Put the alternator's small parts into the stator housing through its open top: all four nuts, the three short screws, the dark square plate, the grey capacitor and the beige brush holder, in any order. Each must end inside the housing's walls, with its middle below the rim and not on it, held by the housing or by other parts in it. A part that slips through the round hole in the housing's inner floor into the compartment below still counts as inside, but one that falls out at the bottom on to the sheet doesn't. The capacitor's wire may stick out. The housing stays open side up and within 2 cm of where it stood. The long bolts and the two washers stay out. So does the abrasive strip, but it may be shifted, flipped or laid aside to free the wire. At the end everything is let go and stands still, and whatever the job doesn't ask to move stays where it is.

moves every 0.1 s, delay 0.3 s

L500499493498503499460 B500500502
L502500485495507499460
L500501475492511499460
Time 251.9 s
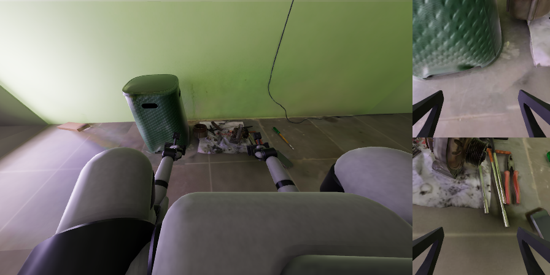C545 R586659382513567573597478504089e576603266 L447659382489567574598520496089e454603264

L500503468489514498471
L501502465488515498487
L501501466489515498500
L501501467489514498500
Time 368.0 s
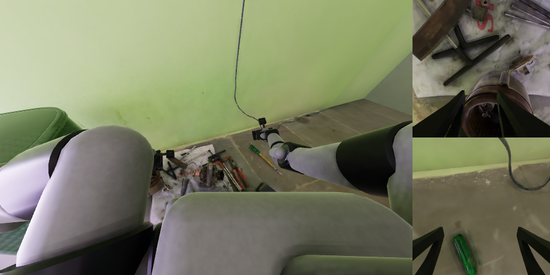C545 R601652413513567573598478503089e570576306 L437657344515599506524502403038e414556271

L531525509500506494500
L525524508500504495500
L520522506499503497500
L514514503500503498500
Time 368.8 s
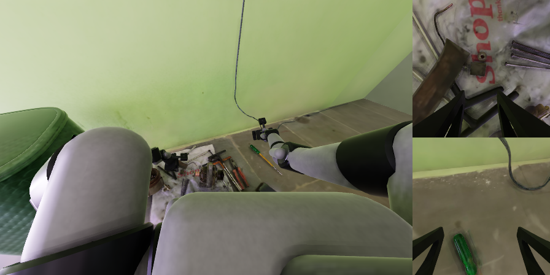C545 R601652413513567573598478503089e570576306 L455672350527596503512500401038e423573276

L503508502
L501508502
L501509501
L503509500
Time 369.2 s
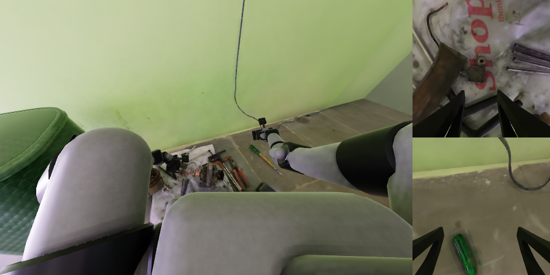C545 R601652413513567573598478503089e570576306 L455676350527596503512500401038e425575277

L502509501
L501506502
L500503502
L499501502
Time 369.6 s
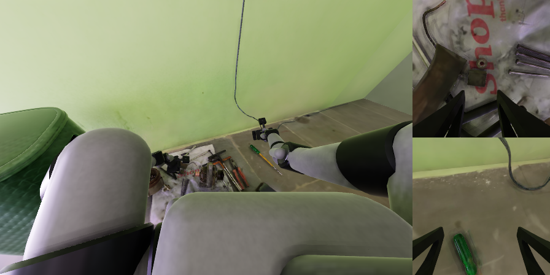C545 R601652413513567573598478503089e570576306 L456679350527596503512500401038e427577277

L499501501
L499502501
hold
hold
hold
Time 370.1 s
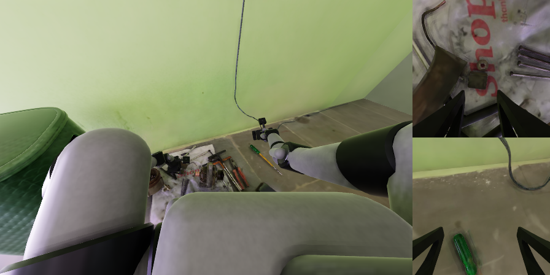C545 R601652413513567573598478503089e570576306 L456680350527596503512500401038e427578278

hold
L501503501
L501506502500502500500
L502508502
L503508501499502500500
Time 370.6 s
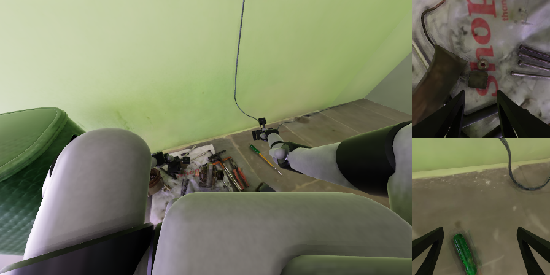C545 R601652413513567573598478503089e570576306 L456680351527596503512500401038e428578278

L503506500
L503506500
L502507501
L502506500
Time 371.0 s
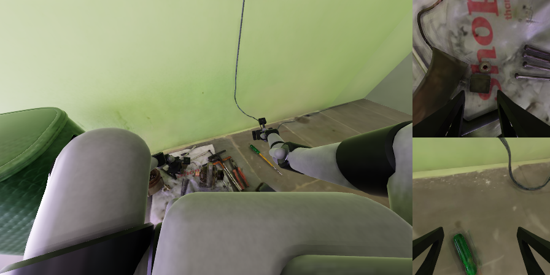C545 R601652413513567573598478503089e570576306 L457683351527596503509500400038e430580279

L503506499
L502507499
L501507499
L501506498
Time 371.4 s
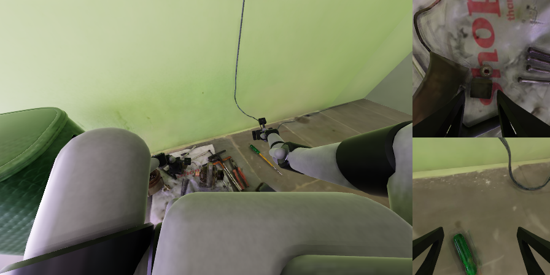C545 R601652413513567573598478503089e570576306 L458685352527596503509500400038e432581280

L501504498
L500502498
hold
hold
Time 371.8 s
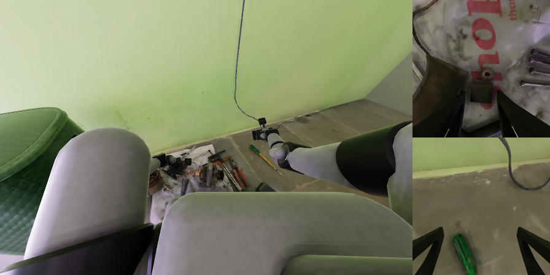C545 R601652413513567573598478503089e570576306 L458686352527596503509500400038e433582280

L500502499
hold
L500501499500501500494
L500501500500501500494
L500501500500501500488
L499501500500500500488
L500501500500500500488
L500501500500500500488
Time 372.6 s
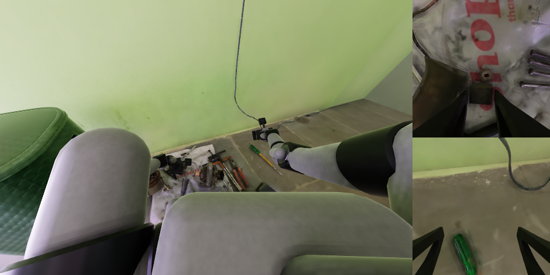C545 R601652413513567573598478503089e570576306 L458686352527596502508500400028e433582280

L500501500500500500494
L499501500500500500494
L500501500500500500494
L500501500500500500504
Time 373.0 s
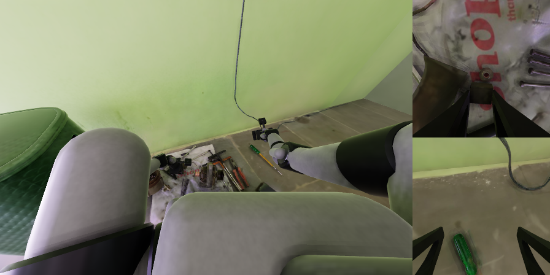C545 R601652413513567573598478503089e570576306 L458686352527596502508500400026e433582280

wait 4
L501498496
L503496491
L505495483
L505499475
L502496473
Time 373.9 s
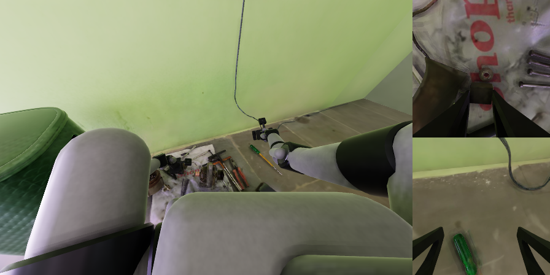C545 R601652413513567573598478503089e570576306 L459684351528596503508501400026e431581279

L500490476
L488473486500498502500
L479458494501496504500
L465453498503491509500
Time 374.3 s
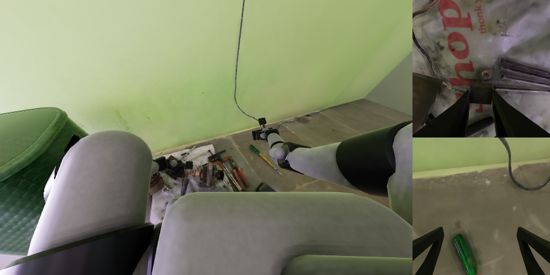C545 R601652413513567573598478503089e570576306 L462682342528596503508500400026e425576274

L459454498505488512500
L455465491504487513500
L452473489504486513500
L455483490504487512500
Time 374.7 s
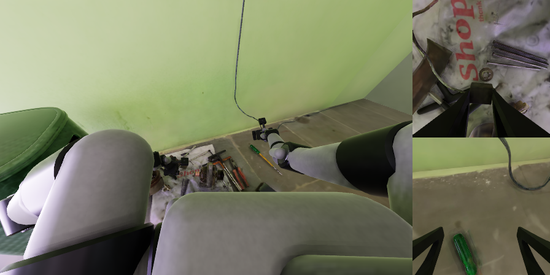C545 R601652413513567573598478503089e570576306 L452663341519598510518506402026e416563270

L460489491503489510500
L465492492502491509500
L467494492503491508500
L464495492503490509500
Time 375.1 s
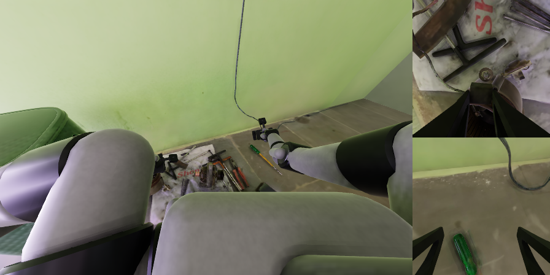C545 R601652413513567573598478503089e570576306 L434655338500598517533516407026e412551266

L462497490502490509500
L477497495502494505500
L482508496501496504500
L484517496501496504500
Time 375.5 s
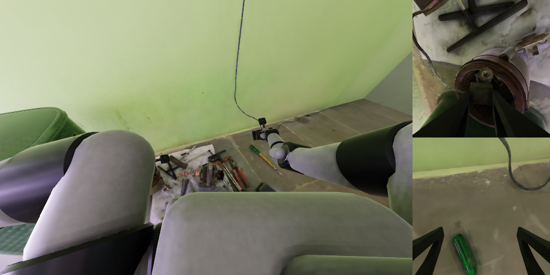C545 R601652413513567573598478503089e570576306 L421653336487597521542524412026e411548265

L486518495500496503500
L497517498
L499514501
L501513501
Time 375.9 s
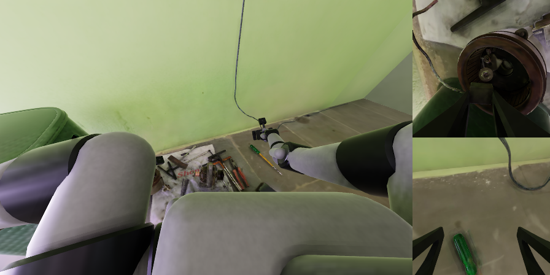C545 R601652413513567573598478503089e570576306 L414657334482596521545527415026e411549264

L501512499
L500510500
L501506502
L502507502
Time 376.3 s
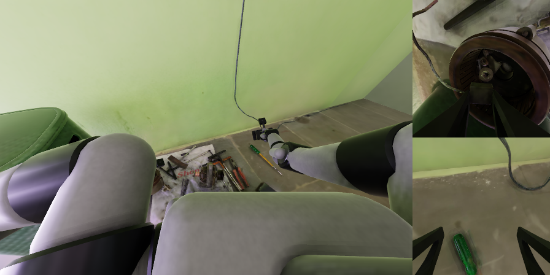C545 R601652413513567573598478503089e570576306 L413661333481596520546527415026e411553265

L502508501
L501509500
L502507500
L502504501501500500514
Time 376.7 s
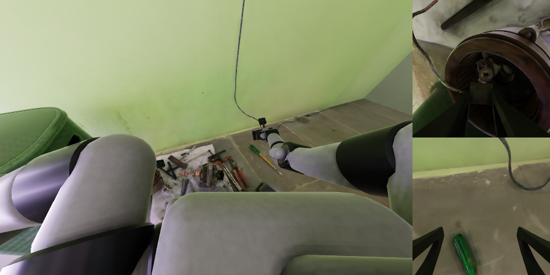C545 R601652413513567573598478503089e570576306 L413664334480596521546527416026e412556265

L501502501501500500508
hold
hold
hold
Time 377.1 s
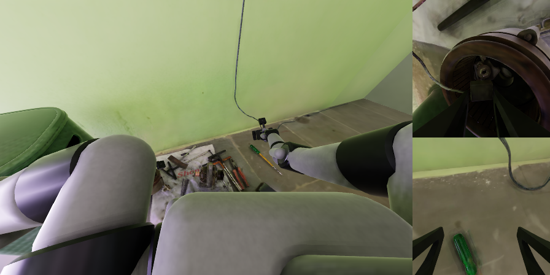C545 R601652413513567573598478503089e570576306 L413665334480596521546528416035e412557265

hold
hold
hold
hold
